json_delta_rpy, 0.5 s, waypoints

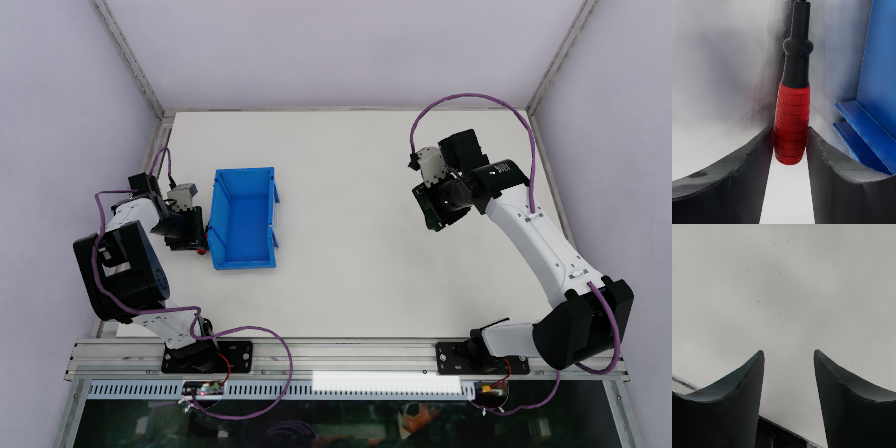R 262 -198 173, 37 26 -89, 58 -81 0, 35. L 273 362 19, 33 -24 -91, -2 -97 25, 22. Camera -178 4 939, 49 2 -87, 1 -100 -1

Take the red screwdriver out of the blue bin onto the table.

{"right": {"position": {"x": -0.1, "y": 0.0, "z": -0.1}, "grip": 0.41}, "left": {"position": {"x": 5.8, "y": -5.0, "z": -2.1}, "rotation": {"roll": -2.0, "pitch": -1.3, "yaw": -0.6}, "grip": 0.00}}
